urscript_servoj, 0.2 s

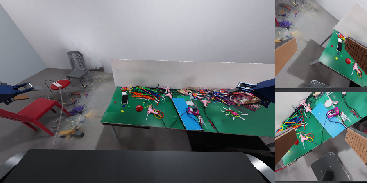R joints 52 -53 -152 -80 -103 -107, 330 -505 504, 55 2 -83, -54 -76 -37, 75. L joints -70 -92 -152 100 -105 157, 336 525 511, 77 1 -64, 34 -85 41, 75. Torso joints 149. Base. Camera 16 -1 822, 74 0 -68, 1 -100 1
servoj([0.9023, -0.9309, -2.6528, -1.4046, -1.7991, -1.8633]) # right
rq_move(0) # right
servoj([-1.2224, -1.6021, -2.6460, 1.7412, -1.8268, 2.7431]) # left
rq_move(0) # left
set_torso([0.149])
set_base([0.000, 0.000, 0.0000])

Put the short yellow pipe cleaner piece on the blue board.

set_base([0.010, -0.001, 0.0040])
